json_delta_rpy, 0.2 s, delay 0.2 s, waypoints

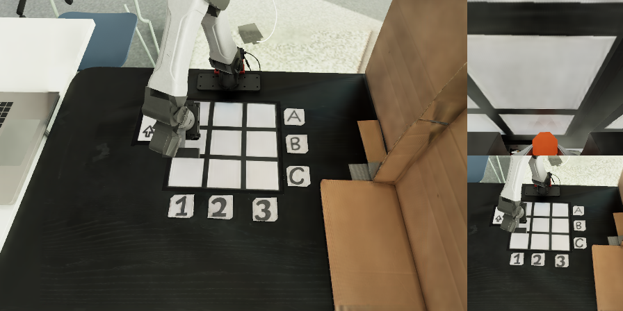R 136 -109 38, -50 1 -87, -1 -100 -1, 26. Camera 679 21 699, -51 0 -86, -2 100 1

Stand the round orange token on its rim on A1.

{"arm": {"position": {"x": -1.3, "y": 0.7, "z": -2.0}, "rotation": {"roll": 0.6, "pitch": 0.4, "yaw": 0.3}, "grip": 0.00}}
